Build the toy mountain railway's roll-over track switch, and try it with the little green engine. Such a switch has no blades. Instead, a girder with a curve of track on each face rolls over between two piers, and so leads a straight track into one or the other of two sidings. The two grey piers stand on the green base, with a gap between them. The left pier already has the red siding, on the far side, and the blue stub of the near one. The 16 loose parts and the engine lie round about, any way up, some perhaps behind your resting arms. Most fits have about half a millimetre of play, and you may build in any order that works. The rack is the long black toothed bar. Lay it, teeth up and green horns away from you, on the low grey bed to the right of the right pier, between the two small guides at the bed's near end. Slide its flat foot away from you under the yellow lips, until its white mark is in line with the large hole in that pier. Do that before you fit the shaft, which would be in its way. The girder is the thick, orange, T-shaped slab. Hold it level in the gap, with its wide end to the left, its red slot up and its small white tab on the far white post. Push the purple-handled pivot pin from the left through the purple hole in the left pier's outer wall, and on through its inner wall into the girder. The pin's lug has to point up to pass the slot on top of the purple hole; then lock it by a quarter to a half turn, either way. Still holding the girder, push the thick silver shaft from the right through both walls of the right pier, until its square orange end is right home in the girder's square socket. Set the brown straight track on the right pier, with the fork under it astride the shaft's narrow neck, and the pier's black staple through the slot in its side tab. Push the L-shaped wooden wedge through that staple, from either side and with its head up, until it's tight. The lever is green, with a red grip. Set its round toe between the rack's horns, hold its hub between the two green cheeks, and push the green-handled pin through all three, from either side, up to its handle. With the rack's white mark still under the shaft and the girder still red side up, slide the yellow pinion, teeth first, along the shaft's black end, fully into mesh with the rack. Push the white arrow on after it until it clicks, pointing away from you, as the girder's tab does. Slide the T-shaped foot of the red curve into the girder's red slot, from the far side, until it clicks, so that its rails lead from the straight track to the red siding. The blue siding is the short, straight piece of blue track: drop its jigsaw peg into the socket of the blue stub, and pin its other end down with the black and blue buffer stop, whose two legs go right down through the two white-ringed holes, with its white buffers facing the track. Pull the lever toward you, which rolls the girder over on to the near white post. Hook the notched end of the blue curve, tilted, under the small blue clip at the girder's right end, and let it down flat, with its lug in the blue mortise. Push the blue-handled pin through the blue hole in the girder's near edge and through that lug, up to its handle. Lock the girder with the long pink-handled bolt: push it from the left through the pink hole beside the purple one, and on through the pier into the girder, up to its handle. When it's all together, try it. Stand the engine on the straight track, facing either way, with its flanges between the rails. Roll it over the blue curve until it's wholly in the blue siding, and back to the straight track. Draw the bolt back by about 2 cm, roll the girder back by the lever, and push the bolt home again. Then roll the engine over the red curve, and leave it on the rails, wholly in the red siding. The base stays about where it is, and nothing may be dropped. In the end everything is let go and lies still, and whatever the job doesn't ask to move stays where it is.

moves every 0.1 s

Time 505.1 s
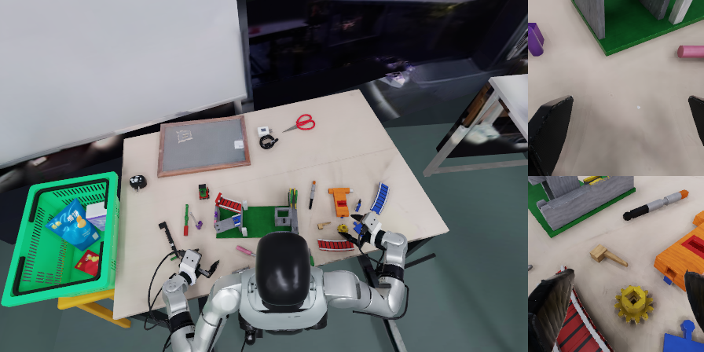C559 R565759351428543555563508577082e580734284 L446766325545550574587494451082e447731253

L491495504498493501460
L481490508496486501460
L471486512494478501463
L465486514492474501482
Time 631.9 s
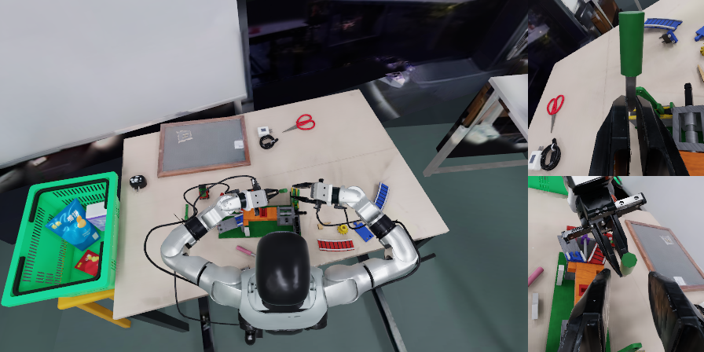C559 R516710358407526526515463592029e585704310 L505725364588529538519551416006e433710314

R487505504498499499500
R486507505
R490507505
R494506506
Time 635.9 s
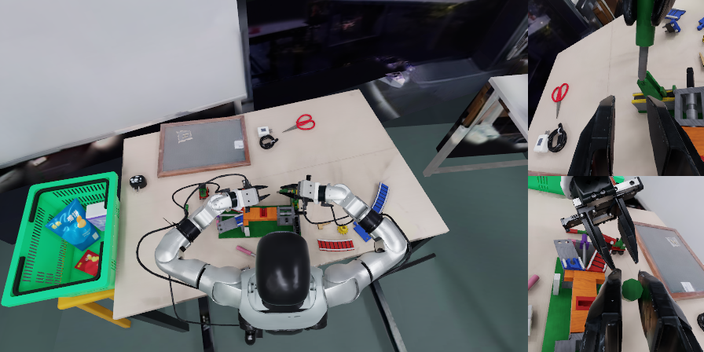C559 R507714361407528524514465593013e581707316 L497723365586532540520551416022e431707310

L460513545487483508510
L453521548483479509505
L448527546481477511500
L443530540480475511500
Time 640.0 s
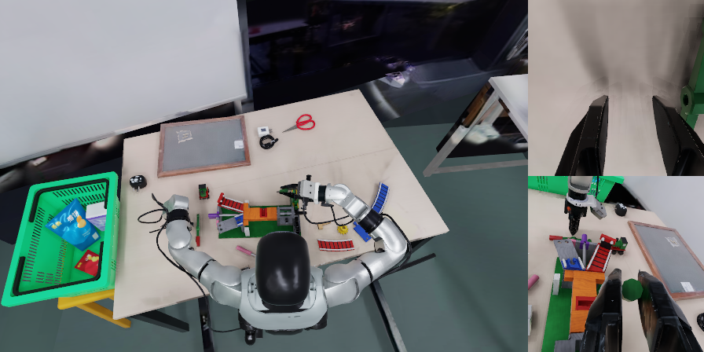C559 R507714361407528524514465593013e581707316 L422773352502600503600498505031e437712320

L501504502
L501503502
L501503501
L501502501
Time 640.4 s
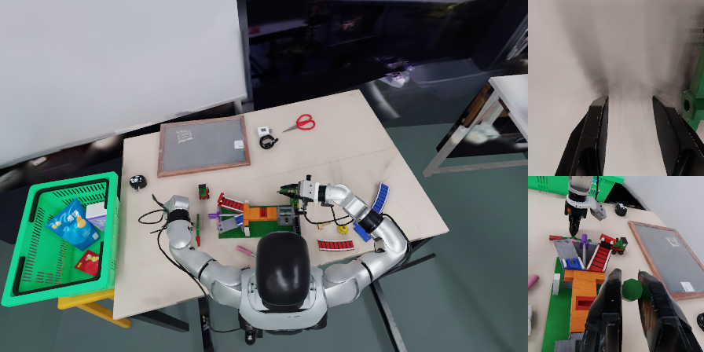C559 R507714361407528524514465593013e581707316 L423774352502600503600498505031e438713320

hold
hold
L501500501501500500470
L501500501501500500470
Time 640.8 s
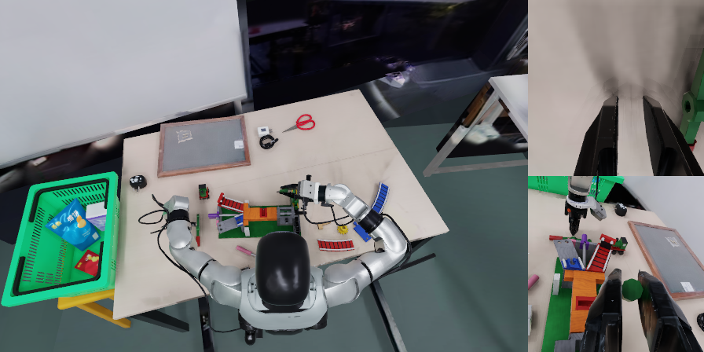C559 R507714361407528524514465593013e581707316 L423774352502600504600498505009e438713320

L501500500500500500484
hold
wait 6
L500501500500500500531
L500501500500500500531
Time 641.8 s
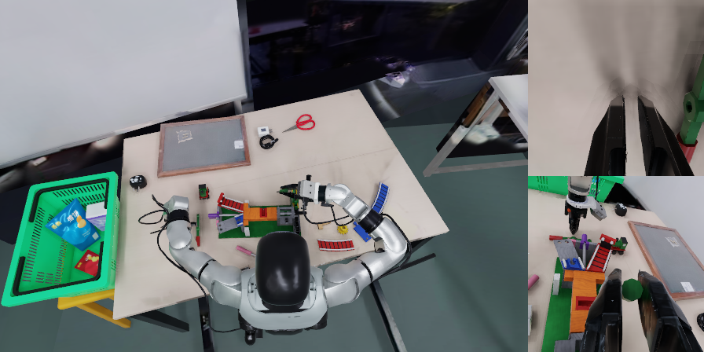C559 R507714361407528524514465593013e581707316 L422774352501600504600498505018e438713320

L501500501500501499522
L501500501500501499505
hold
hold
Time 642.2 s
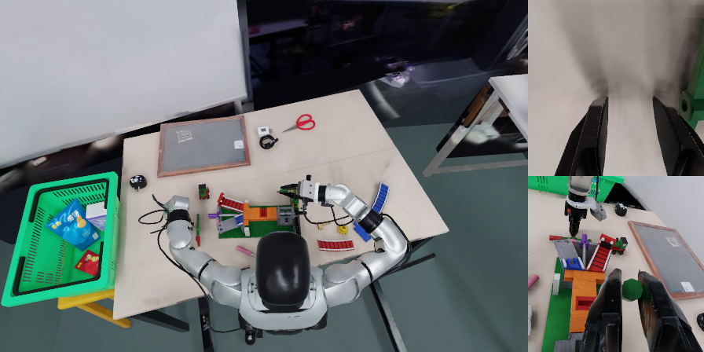C559 R507714361407528524514465593013e581707316 L423774352503600503600497505031e438713320

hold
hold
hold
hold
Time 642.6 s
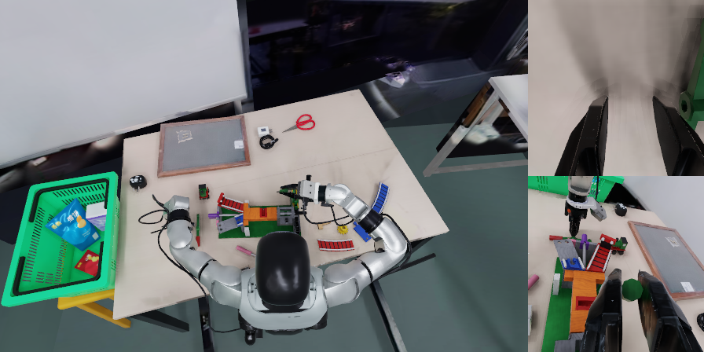C559 R507714361407528524514465593013e581707316 L423774352503600503600497505031e438713320

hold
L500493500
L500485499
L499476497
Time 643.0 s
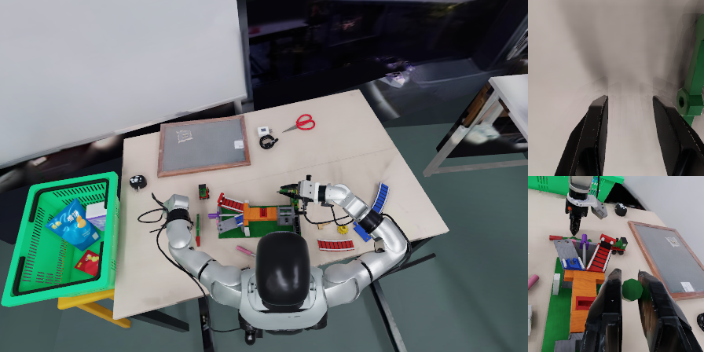C559 R507714361407528524514465593013e581707316 L423771352502600504600498504031e437711320

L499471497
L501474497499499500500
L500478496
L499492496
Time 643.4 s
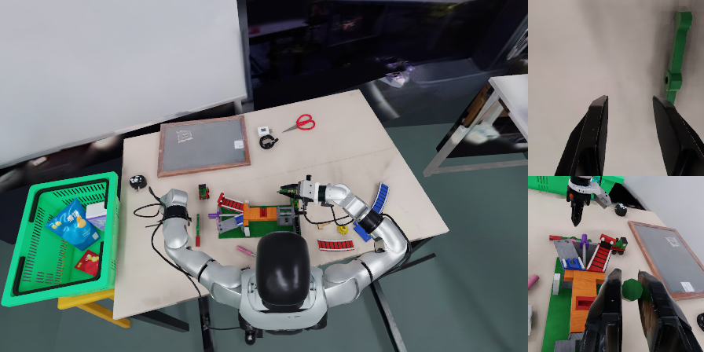C559 R507714361407528524514465593013e581707316 L423763352502600504600498504031e436707319

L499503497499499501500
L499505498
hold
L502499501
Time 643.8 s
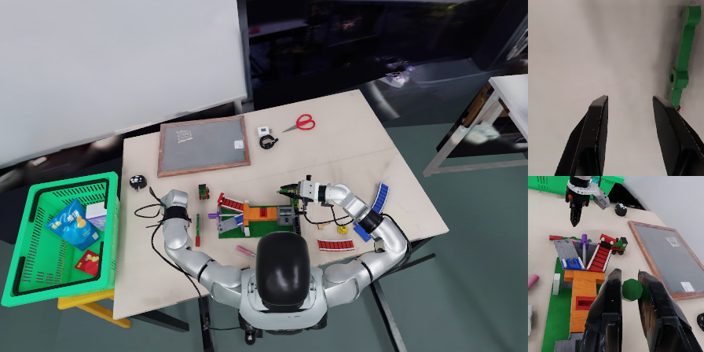C559 R507714361407528524514465593013e581707316 L422764352500600503600500504031e436707319

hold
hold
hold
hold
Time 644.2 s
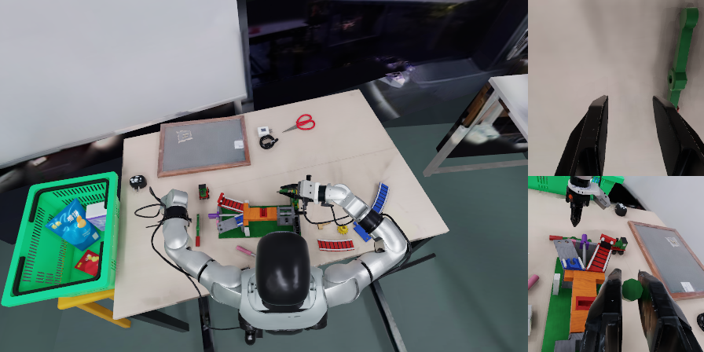C559 R507714361407528524514465593013e581707316 L423764352501600503600499505031e436707319

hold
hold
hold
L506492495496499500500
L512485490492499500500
